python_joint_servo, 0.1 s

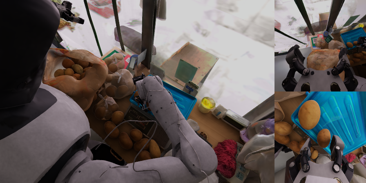R joints -5 -51 -1 -101 -20 9 71, 441 -107 168, 24 14 -96, 82 -56 13, 65. L joints 65 -22 -106 -121 11 12 -74, 460 350 489, 79 -21 -57, -26 -97 1, 120. Camera 60 -326 958, 42 33 -85, 61 -79 0
right.servo_j([-0.092, -0.887, -0.017, -1.769, -0.348, 0.158, 1.245])
right.gripper.move(0.065)
left.servo_j([1.131, -0.385, -1.854, -2.108, 0.189, 0.211, -1.300])
left.gripper.move(0.120)

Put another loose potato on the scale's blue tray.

right.servo_j([-0.080, -0.904, -0.002, -1.834, -0.312, 0.279, 1.310])
right.gripper.move(0.066)
